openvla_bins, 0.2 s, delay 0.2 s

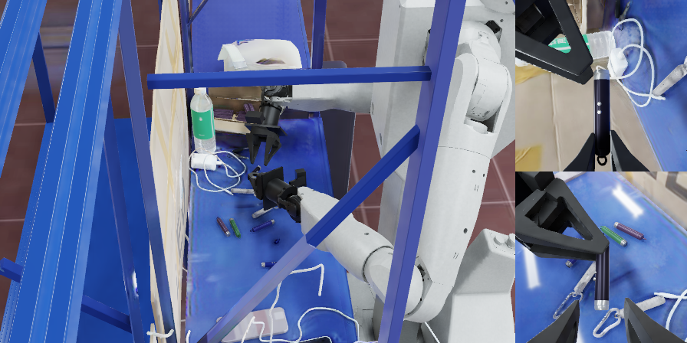R 5 -30 2190, -20 94 -26, -92 -9 39, 35. L -12 16 2145, -59 -32 74, 6 90 44, 12. Camera 1564, 0 -74 -68

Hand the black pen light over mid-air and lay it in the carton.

128 132 128 127 130 128 101 128 128 128 128 128 128 0
